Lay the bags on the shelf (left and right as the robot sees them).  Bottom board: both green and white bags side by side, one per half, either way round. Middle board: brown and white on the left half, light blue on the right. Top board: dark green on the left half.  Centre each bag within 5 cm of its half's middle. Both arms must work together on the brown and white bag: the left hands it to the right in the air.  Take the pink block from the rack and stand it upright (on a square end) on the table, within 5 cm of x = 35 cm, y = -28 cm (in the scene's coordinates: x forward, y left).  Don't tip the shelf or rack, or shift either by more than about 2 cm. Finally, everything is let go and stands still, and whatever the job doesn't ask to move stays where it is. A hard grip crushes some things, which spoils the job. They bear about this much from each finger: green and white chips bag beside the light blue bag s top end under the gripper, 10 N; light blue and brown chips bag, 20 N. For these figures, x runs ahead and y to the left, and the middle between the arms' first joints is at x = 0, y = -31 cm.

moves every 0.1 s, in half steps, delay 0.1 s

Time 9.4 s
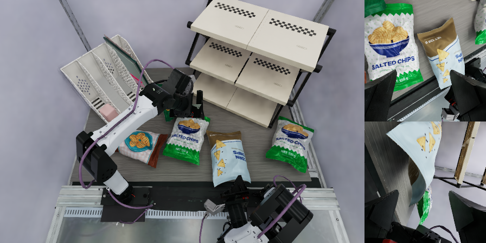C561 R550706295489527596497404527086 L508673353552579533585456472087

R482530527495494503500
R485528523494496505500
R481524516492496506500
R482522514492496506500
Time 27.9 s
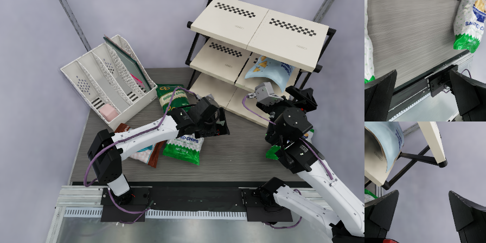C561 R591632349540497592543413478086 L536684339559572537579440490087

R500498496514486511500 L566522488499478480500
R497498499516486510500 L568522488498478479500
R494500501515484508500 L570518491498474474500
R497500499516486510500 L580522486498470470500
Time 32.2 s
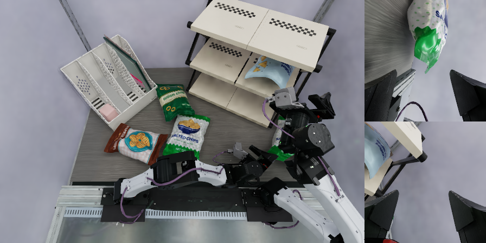C561 R596626343540483590553424462086 L591708317574530561518405526087

R482520514494490496500 L503496501
R482520514494490496500
R482520514495490498500
R484520513494492496500
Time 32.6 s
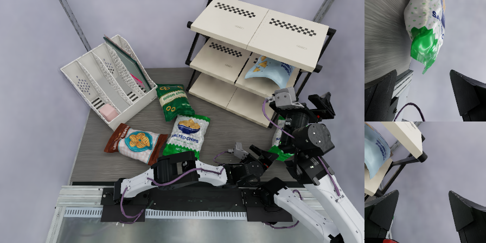C561 R596626344540483590553424462086 L592707318573529561516405526087

R484520513494492496500
R484520513494492496500 L522510507
R485520514494492496500 L539520514
R484518513495492498500 L539522514
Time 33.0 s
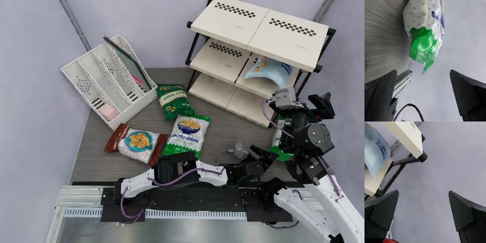C561 R596626344540483590553424463086 L595707318574527562514404526087

R486516512495492498500 L528530519
R486514512495492498500 L521528519498502505500
R486514512496492497500 L522522520498502505500
R486514512496492497500 L518522522498504505500
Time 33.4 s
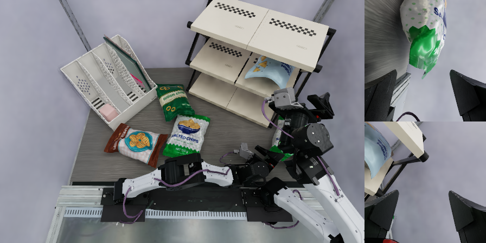C561 R596626344539483590553424463086 L600709319574526562512404526087

R486514512495492498500 L512524523497504508500
R488512511496492497500 L509526522497504508500
R487510509496492497500 L510524520498504510500
R487510509496492497500 L511524517497504508500
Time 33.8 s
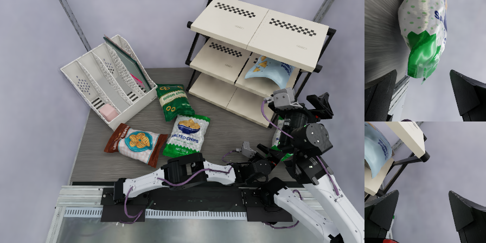C561 R595627344539484591553424463086 L603711321574526562512404526087

R487510509496492497500 L511526517498504510500
R488510508496494497500 L506524515498504510500
R488510508496494497500 L500524513498504510500
R488510508496494497500 L497520511500504509500
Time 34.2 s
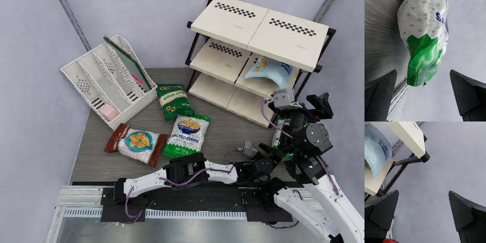C561 R595627344539484591553424463086 L604712322574526562512404526087

R489510510496494497500 L497518508499504507500
R489510510496494497500 L497516508499506507500
R490510507496494497500 L496516506499506507500
R490510507496494497500 L497514508499504507500
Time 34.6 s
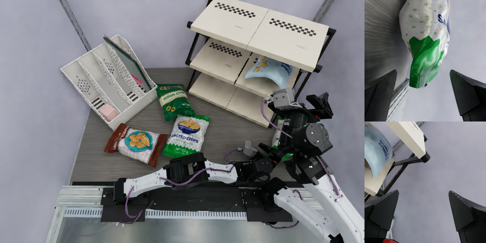C561 R595627344538484591553424464086 L604712323574527562512404526087

R490510507496494497500 L497514508499504507500
R490510507496496497500 L497514508499504507500
R490510507496496497500 L497514508499504507500
R492510506496496497500 L497514508499504507500
R492508506496496497500 L497514508499504507500
R492508506 L497512508499504507500
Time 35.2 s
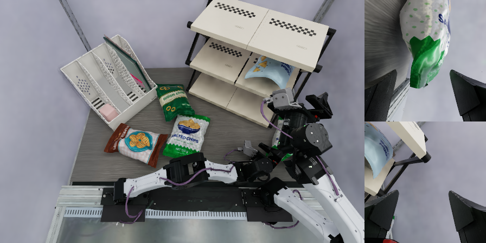C561 R595627344538484591553423464086 L604712323574527562513404526087

R492508506 L498510505
R492508506 L498506501
R492508506
R492508506 L500500496
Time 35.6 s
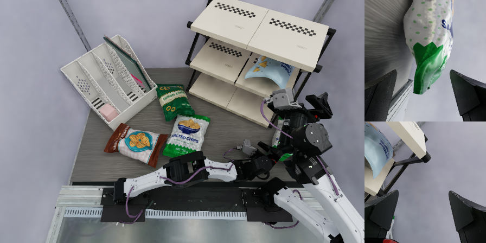C561 R595627344538484591553423464086 L604714324574529561515405527087

R492508506 L500500496
R494508505
R496506505
R496506505
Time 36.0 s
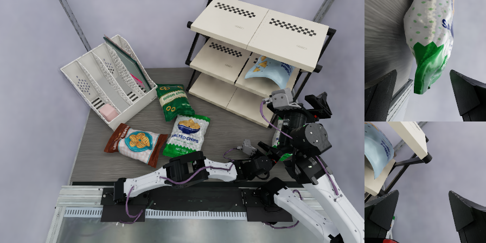C561 R595627345537484592553423465086 L604714324574529561515405527087

R497506504
R497506504
R497506504
R497506504
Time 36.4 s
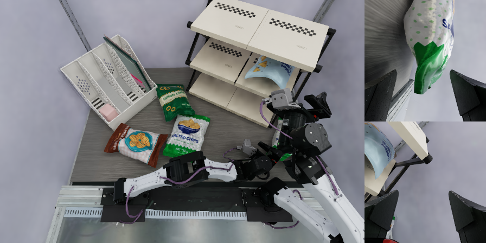C561 R595627345537484592553423465086 L604714324574529561516405527087

R497504504
R499504503
R499504503
R498504501
R498504501
R498504501
R498504501
R498504501
R498504501
R498504501 L508500507
R498504501 L515502512
R498504501 L521502514
L518504513
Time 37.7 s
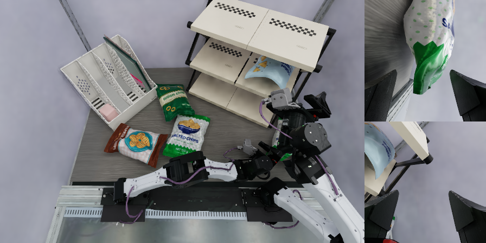C561 R594628345536484592553423466086 L605713324574529560515405526087

L513516516
L511522521
L515520524
L516516526
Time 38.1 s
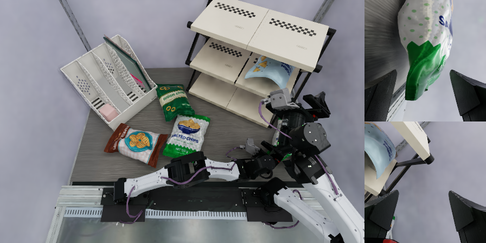C561 R594628345536485592553422466086 L608713325575529560516405527087

L512514523
L507512519
L503512514
L502512513500498500460
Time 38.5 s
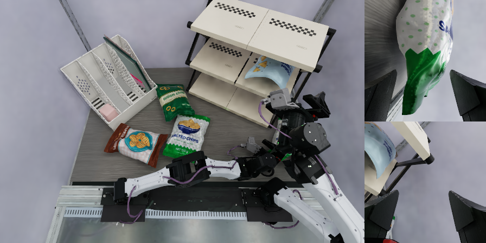C561 R594628345536485592553422466086 L609714326574529560516405527087

L503510510500498500460
L502510513502498499460
L504508512502498499460
L504510512502498499460
